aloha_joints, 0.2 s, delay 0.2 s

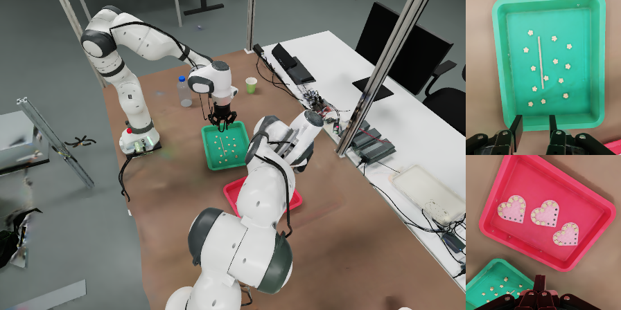R joints 21 14 18 -103 15 117 87, 447 -84 288, -18 25 -95, -81 -59 0, 0. L joints -5 -13 -33 -140 -9 130 -106, 369 255 224, 0 0 -100, 97 -24 0, 33. Camera 48 -609 1196, 24 56 -79, 92 -40 0
[-0.083, -0.229, -0.574, -2.448, -0.163, 2.261, -1.846, 0.38, 0.366, 0.249, 0.322, -1.797, 0.258, 2.038, 1.512, 0.00]

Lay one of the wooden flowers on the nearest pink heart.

[-0.128, -0.078, -0.603, -2.508, -0.066, 2.444, -1.502, 0.38, 0.360, 0.247, 0.329, -1.907, 0.327, 2.134, 1.452, 0.01]
